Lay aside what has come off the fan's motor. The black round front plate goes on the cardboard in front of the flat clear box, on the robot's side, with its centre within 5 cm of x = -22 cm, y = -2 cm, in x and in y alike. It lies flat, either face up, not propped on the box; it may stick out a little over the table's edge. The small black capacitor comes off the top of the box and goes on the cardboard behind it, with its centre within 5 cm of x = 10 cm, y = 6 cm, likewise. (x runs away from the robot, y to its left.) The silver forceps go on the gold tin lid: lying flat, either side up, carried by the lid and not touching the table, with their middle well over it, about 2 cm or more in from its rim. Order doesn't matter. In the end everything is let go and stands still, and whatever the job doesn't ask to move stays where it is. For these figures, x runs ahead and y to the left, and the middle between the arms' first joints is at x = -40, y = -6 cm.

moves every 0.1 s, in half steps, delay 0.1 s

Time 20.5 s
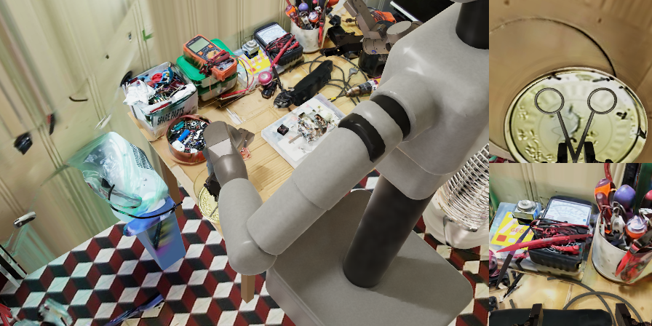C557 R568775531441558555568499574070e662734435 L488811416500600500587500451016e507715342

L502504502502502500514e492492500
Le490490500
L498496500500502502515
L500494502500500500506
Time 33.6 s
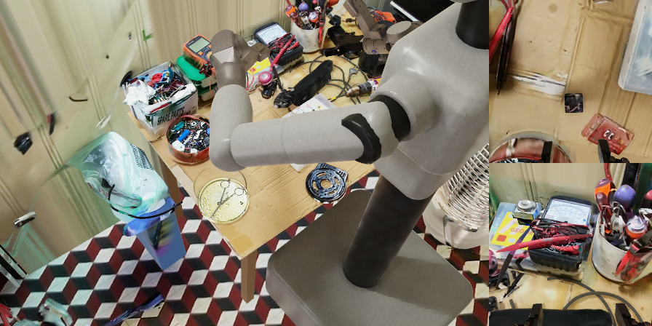C557 R568775531441558555568499574070e662734435 L499790478508599511577501437045e499706391

hold
hold
hold
hold
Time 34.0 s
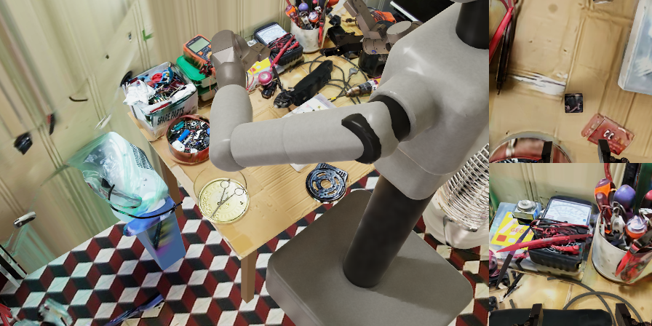C557 R568775531441558555568499574070e662734435 L499790478508599511577501437045e499706391

hold
hold
hold
hold
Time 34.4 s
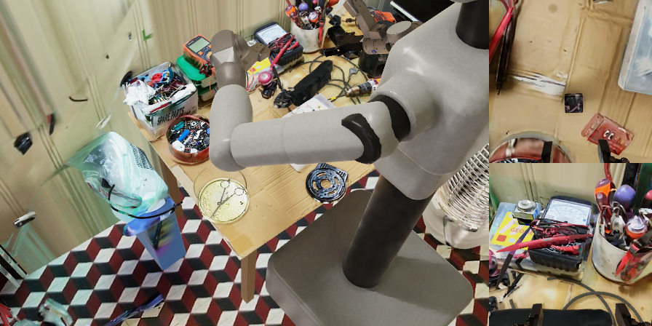C557 R568775531441558555568499574070e662734435 L499790478508599511577501437045e499706391

done
